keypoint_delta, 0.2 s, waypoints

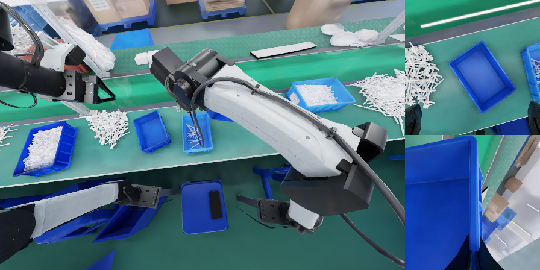R 16 306 319, 30 58 76, -33 -68 66, 4. L -331 252 251, 7 89 45, 99 -2 -12, 98. Camera 562, -5 91 41, 100 5 0

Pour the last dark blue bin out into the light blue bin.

R567502544437550458449560459 L500500500505500499496501501
